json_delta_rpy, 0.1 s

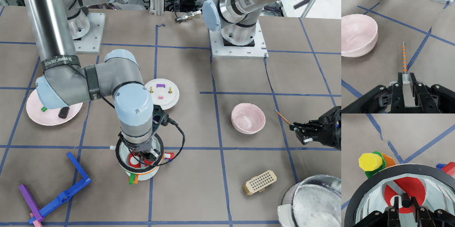R 603 -38 75, -1 -1 -100, 56 83 -1, 24. L 487 496 53, -59 -38 -72, -54 84 0, 16. Camera 876 14 801, -50 5 -86, 1 100 5

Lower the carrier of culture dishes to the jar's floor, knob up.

{"right": {"position": {"x": 0.0, "y": 0.0, "z": 4.8}, "grip": 0.27}, "left": {"grip": 0.00}}
